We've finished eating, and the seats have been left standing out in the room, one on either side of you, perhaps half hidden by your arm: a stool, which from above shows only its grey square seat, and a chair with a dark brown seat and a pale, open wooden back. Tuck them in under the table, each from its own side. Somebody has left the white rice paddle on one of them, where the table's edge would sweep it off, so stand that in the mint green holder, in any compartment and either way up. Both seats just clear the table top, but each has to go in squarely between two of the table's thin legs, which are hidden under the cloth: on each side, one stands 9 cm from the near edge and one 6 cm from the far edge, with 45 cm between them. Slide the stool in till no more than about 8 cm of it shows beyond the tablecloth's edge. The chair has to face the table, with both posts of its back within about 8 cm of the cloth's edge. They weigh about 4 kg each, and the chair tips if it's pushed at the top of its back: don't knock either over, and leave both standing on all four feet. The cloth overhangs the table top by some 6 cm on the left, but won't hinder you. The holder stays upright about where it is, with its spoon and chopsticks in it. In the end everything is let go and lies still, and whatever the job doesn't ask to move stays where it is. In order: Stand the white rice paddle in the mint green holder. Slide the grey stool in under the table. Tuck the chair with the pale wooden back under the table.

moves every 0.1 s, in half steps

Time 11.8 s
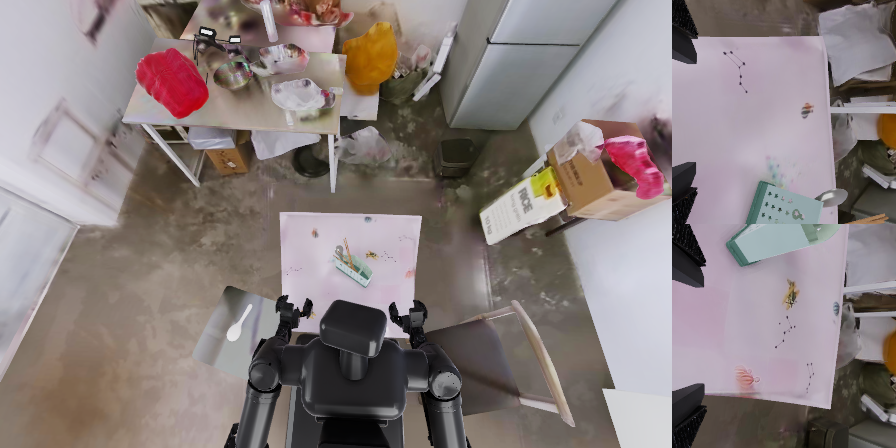C564 R573822310494558581599496510082e579749180 L454821316512558581599501484083e435749186

L473504488494502502500
L448508476490506503500
L431514472488506505500e436464501
L429520470486506505500e432464506
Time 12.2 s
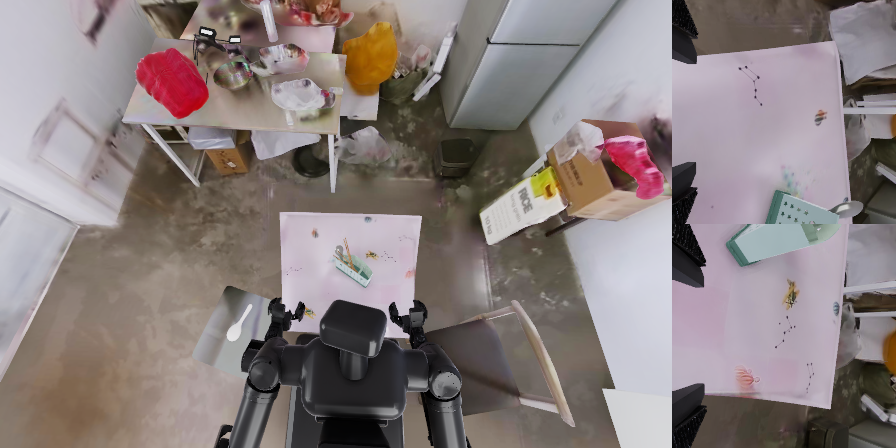C564 R573822310494558581599496510082e579749180 L444823311514563576598501481083e428745186

L433522469487506507500
L431524470487506507500
L433526469486506505500
L431526472486506505500
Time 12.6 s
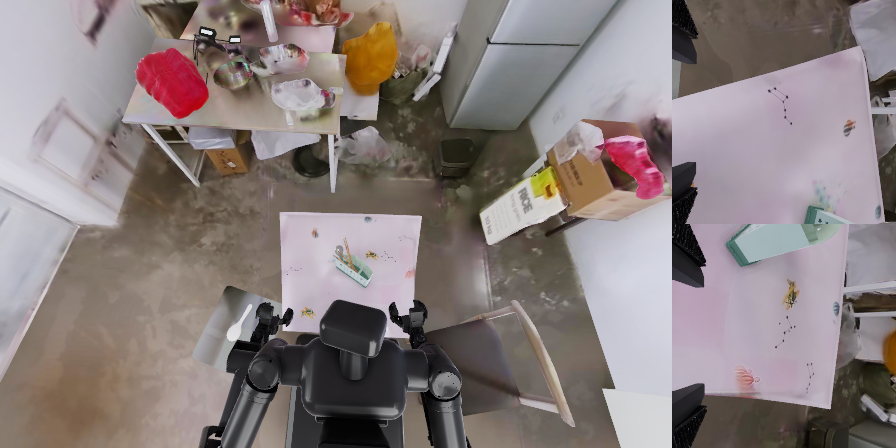C564 R573822310494558581599496510082e579749180 L431828305516570569597502476083e421740187

L433528471486506505500
L431528472486506505500
L433528469486504505500
L458516481492502505500
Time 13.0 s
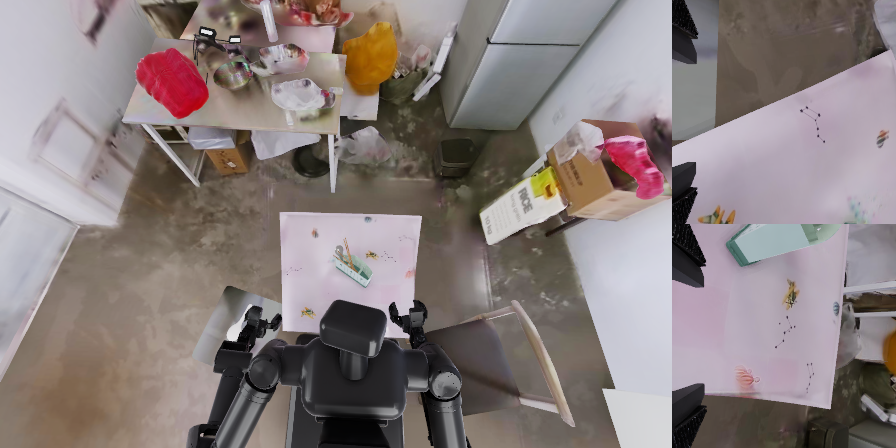C564 R573822310494558581599496510082e579749180 L419833300516577562596503472083e415738189

L460516481490504503500e475488510
L448522476488506503500
L431528472486506505500
L460516481492504503500
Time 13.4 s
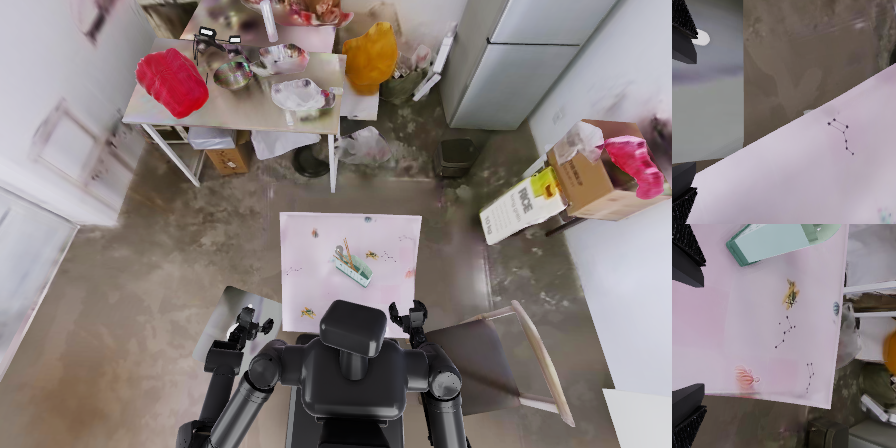C564 R573822310494558581599496510082e579749180 L410837296516581556595502469083e411736191

L458514483492504505500
L448520476488504503500
L431526472486506505500
L458516483492504503500
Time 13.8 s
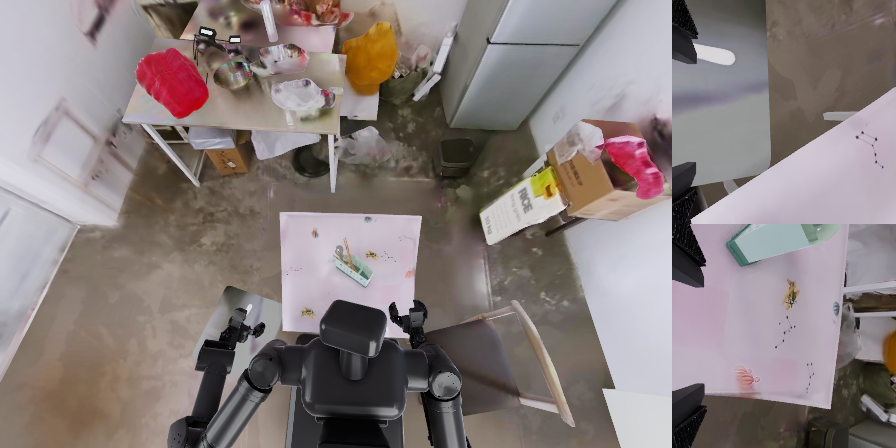C564 R573822310494558581599496510082e579749180 L401841292517585550594502465083e406734194

L458514483492504505500
L448520476490506505500
L431524472486506505500
L433526469486506505500
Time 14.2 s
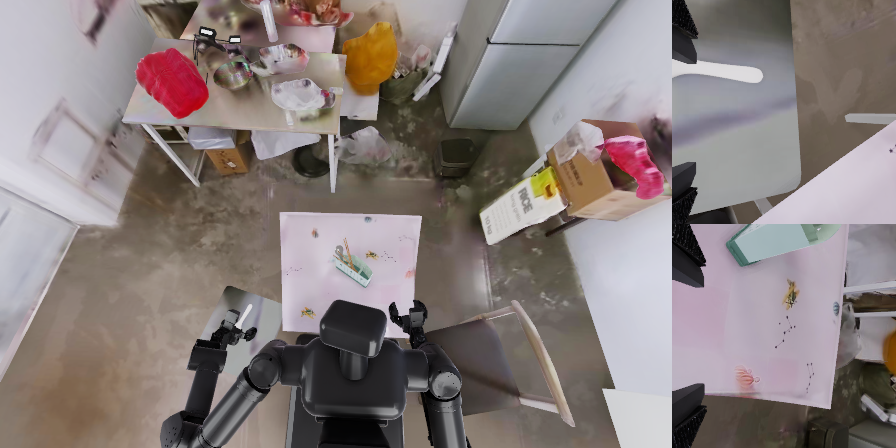C564 R573822310494558581599496510082e579749180 L389845286516589542592501462083e402733198

L434526473486506505500
L440524477488504505500
L463514487494504502500
L473516488494504502500
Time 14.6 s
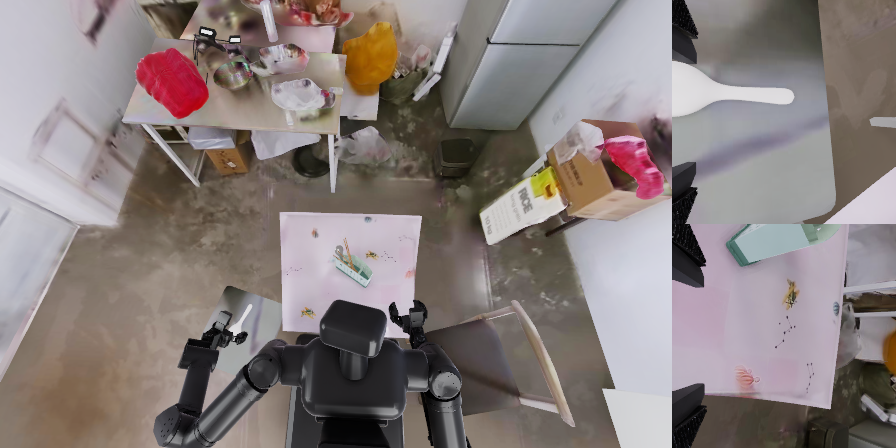C564 R573822310494558581599496510082e579749180 L379850282515593535591501459083e398733202

L473520488492504503500
L475518490494504500500
L479514494496502500500
L481512494496502502500
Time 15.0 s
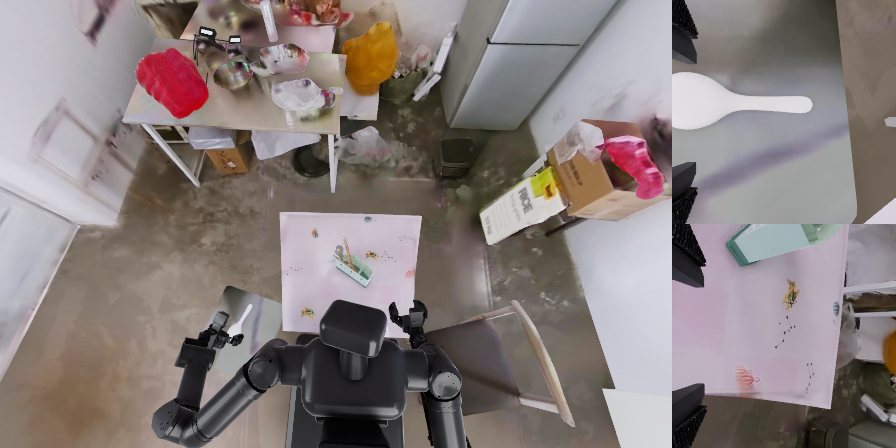C564 R573822310494558581599496510082e579749180 L374853280514594531590500457083e396734205

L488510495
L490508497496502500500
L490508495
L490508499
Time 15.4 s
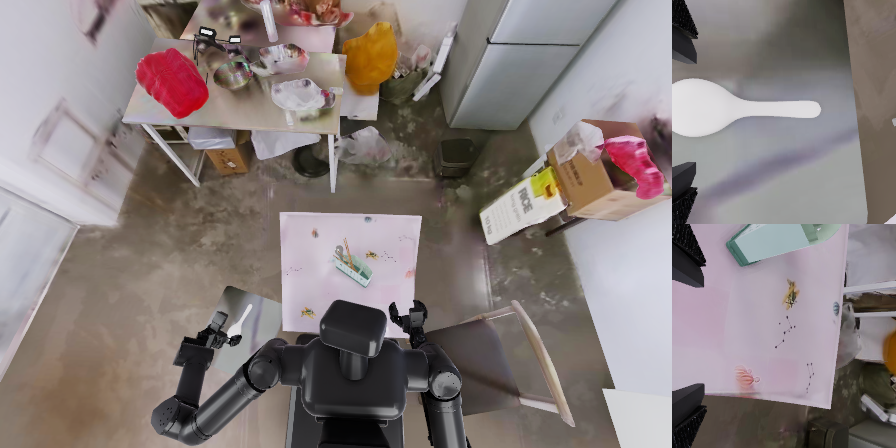C564 R573822310494558581599496510082e579749180 L372854279514595529590500456083e395734207

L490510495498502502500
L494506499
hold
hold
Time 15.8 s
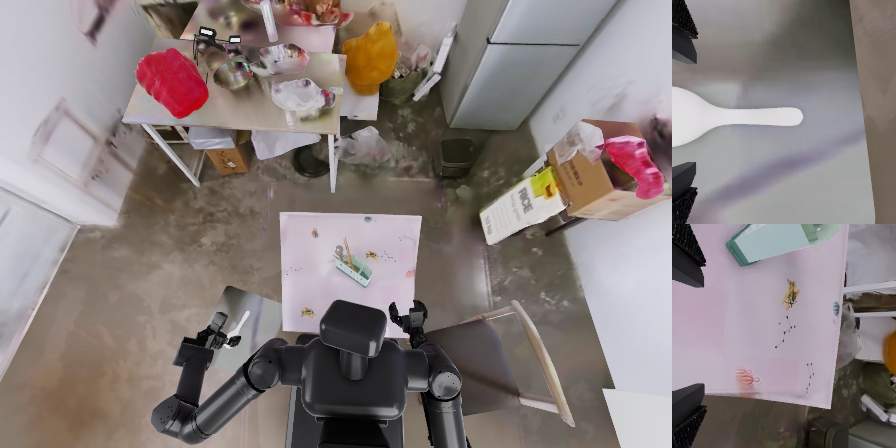C564 R573822310494558581599496510082e579749180 L371855278514595528590500456083e394734208

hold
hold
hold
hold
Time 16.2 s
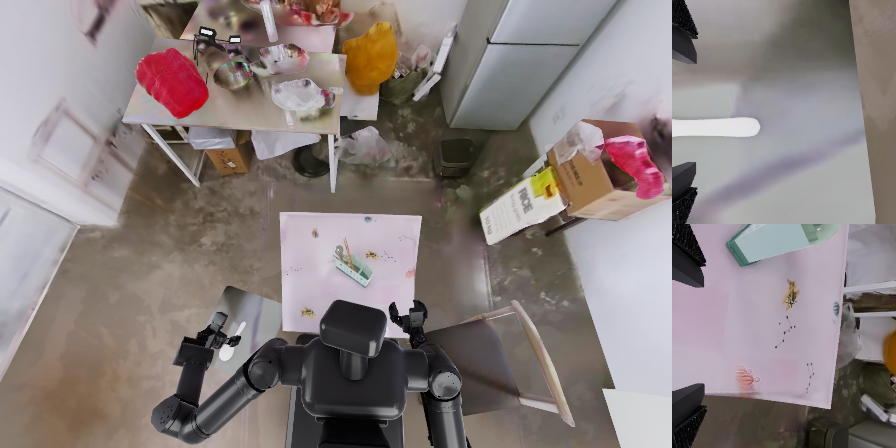C564 R573822310494558581599496510082e579749180 L371855278514595528590500456083e394734208

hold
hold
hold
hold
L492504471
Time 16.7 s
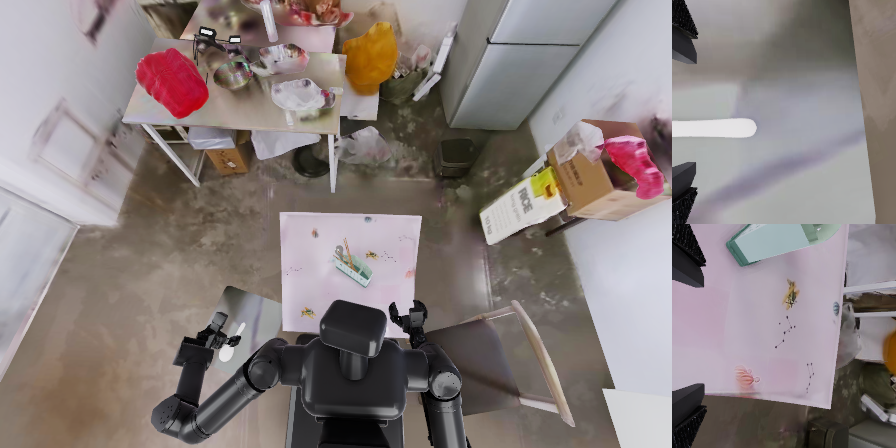C564 R573822310494558581599496510082e579749180 L371855278514595529589501455083e395734207

L483510443
L485510441
L488510447
L488508449
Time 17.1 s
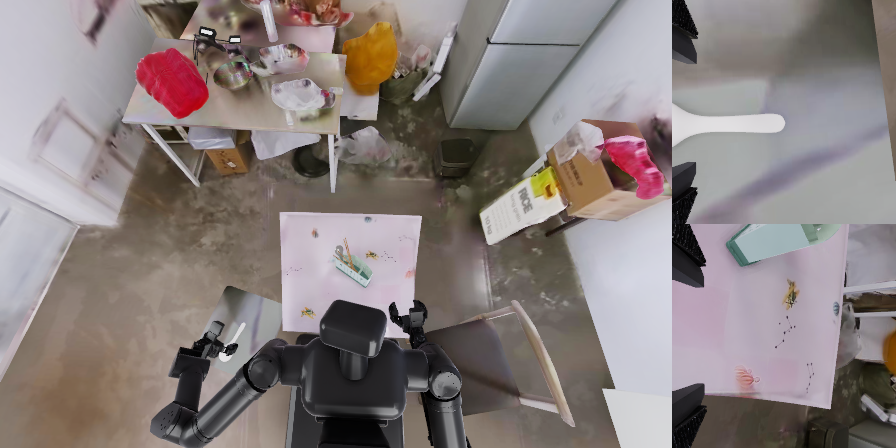C564 R573822310494558581599496510082e579749180 L368857268514595529589501455083e396734204

L485510443
L493506464
L496506472
L496506472
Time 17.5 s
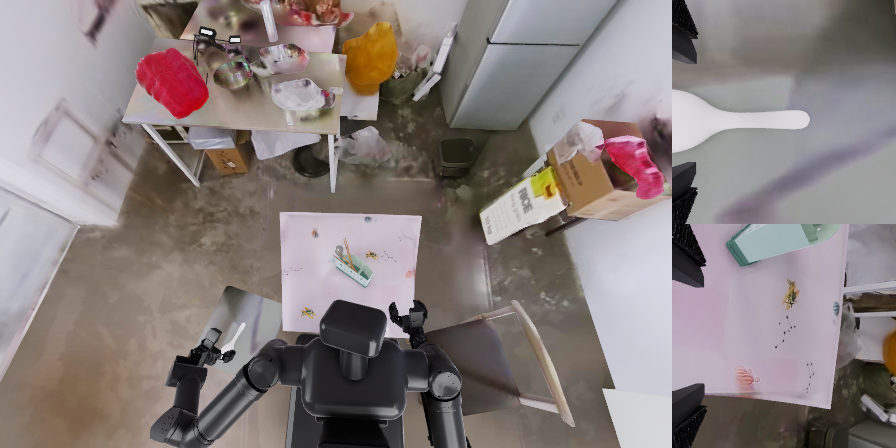C564 R573822310494558581599496510082e579749180 L366858262513595529589501455083e398733203

L495506468
L496504472
L496504476
L498504478
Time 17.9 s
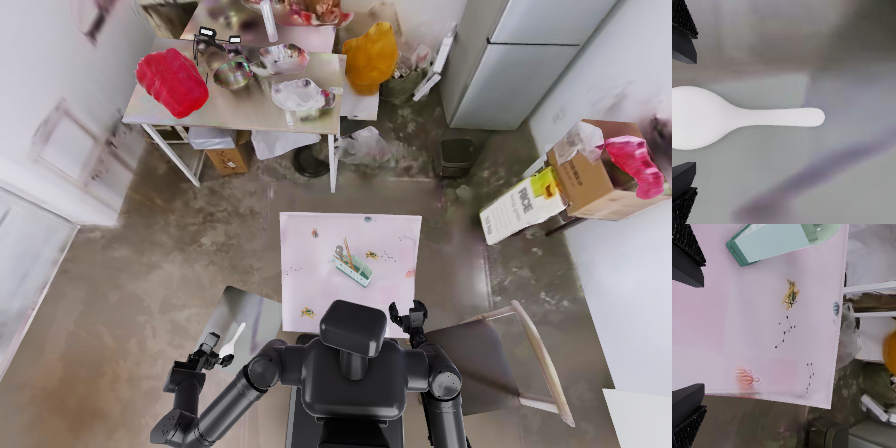C564 R573822310494558581599496510082e579749180 L364859258513595529589501455083e398734202

L498504480
L498504480
L499504482
L501502488
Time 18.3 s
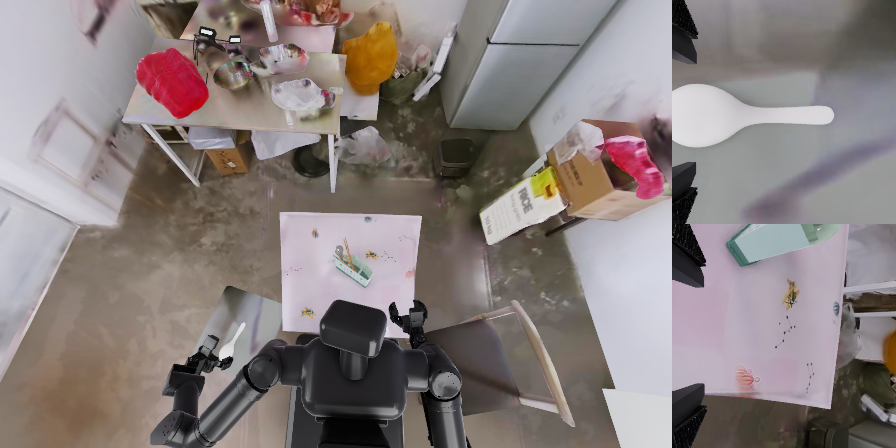C564 R573822310494558581599496510082e579749180 L364860256513595529589501455083e399734201

L501500492
L501500494
L501500494
L501500494
L501500494
hold
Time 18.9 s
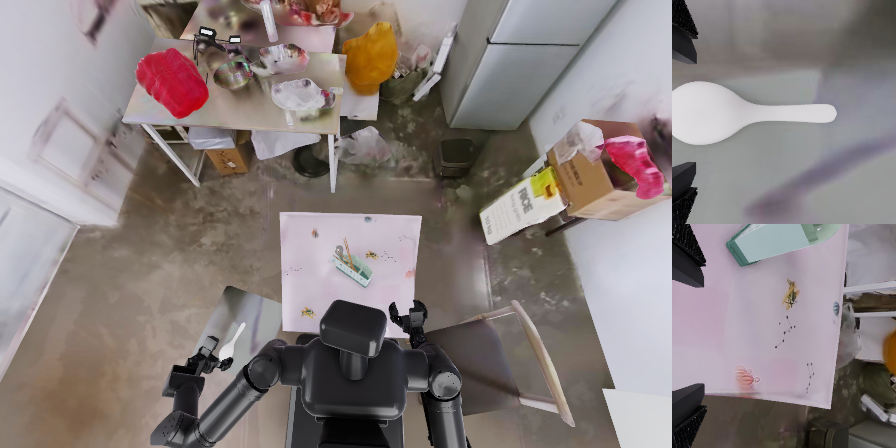C564 R573822310494558581599496510082e579749180 L364860255513595528590501455083e399734201

hold
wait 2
L500516500
L500530500
L500532502
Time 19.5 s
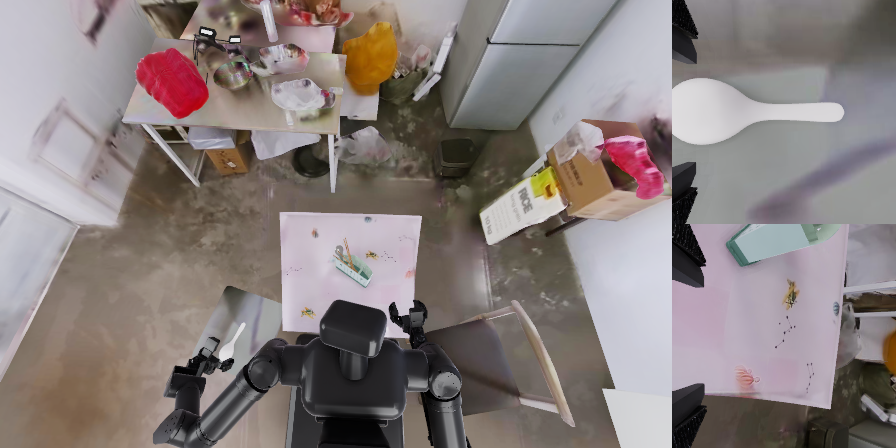C564 R573822310494558581599496510082e579749180 L364863254514595528590500456083e399736202

L500520506
L500516504
L498516504
L498516504
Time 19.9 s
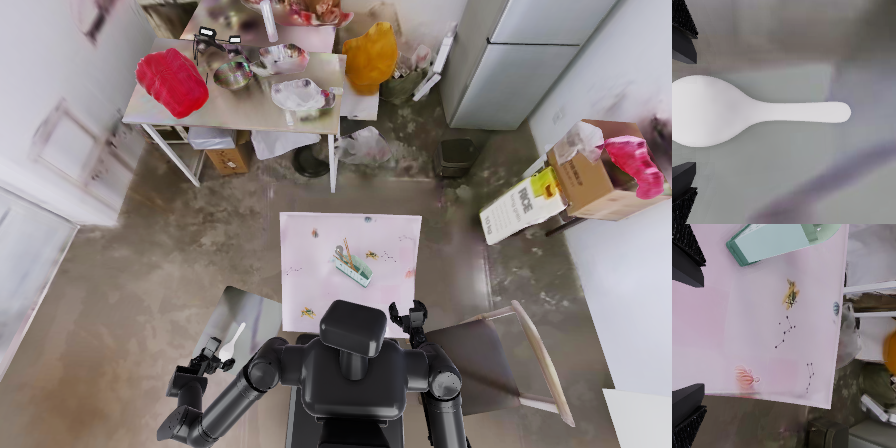C564 R573822310494558581599496510082e579749180 L364867254514595528590500456083e400739204

L499514506
L500514504
L500514504
L498512504
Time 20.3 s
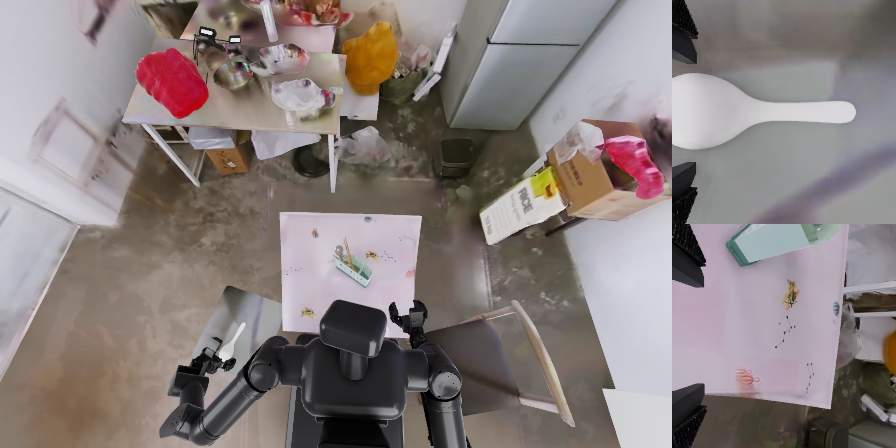C564 R573822310494558581599496510082e579749180 L364869254514595528590500456083e400741205

L498506504500500500467
L500502504500500500467
L500500504500500500471
L500498502500500500481
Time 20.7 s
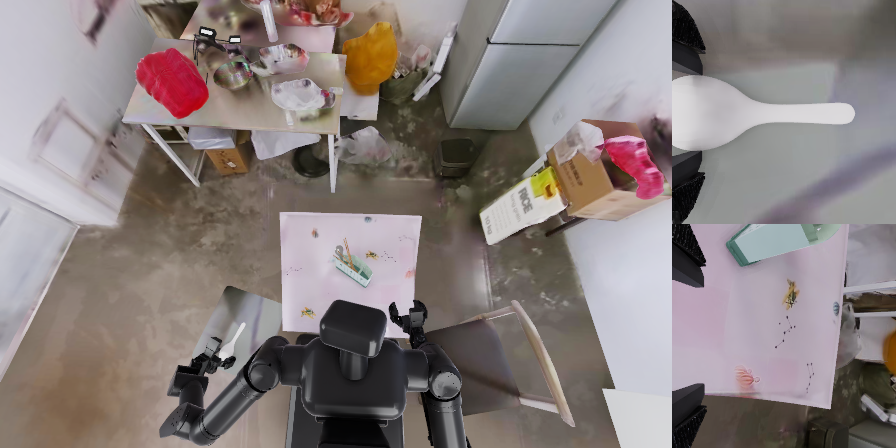C564 R573822310494558581599496510082e579749180 L364869254514595528590500456067e400741205

L502502502500500500484
L500500502500500500484
L500500502500500500484
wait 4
L513472509
L524442518498498498490
L541426531491488493490
